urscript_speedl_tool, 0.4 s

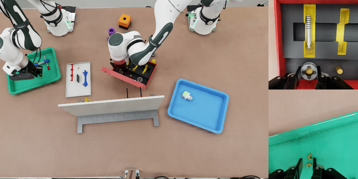R -640 1003 457, -1 100 0, -99 -1 -11, 26. L -97 1017 485, 0 100 0, 91 0 -41, 36. Camera 1043, -1 94 33, 100 1 0

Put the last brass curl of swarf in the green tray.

speedl(in_tool([-0.017, -0.146, -0.033, 0.02, -0.01, 0.01]), a=5) # right
rq_move(198) # right
speedl(in_tool([0.001, 0.000, 0.001, 0.00, 0.01, 0.00]), a=5) # left
rq_move(111) # left
